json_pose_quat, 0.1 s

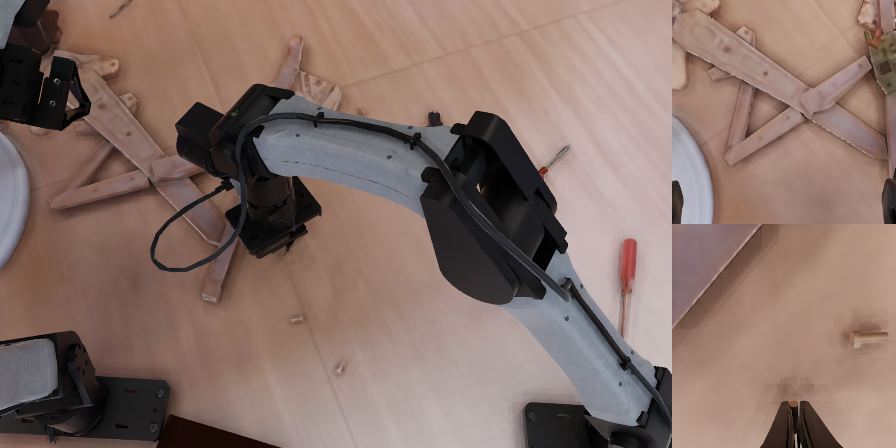R 219 95 25, -3 -3 -100, 60 -80 1, 6. L 269 339 249, 48 -9 -87, -18 -98 0, 97. Camera -115 6 709, 48 2 -88, 6 -100 0
{"right": {"position": [0.219, 0.095, 0.025], "rotation": [0.012, 0.948, 0.319, -0.019], "gripper": 0.006}, "left": {"position": [0.269, 0.339, 0.249], "rotation": [0.022, 0.964, -0.087, 0.252], "gripper": 0.097}}

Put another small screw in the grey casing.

{"right": {"position": [0.218, 0.068, 0.060], "rotation": [0.003, 0.945, 0.328, -0.007], "gripper": 0.000}, "left": {"rotation": [0.022, 0.964, -0.087, 0.251], "gripper": 0.098}}
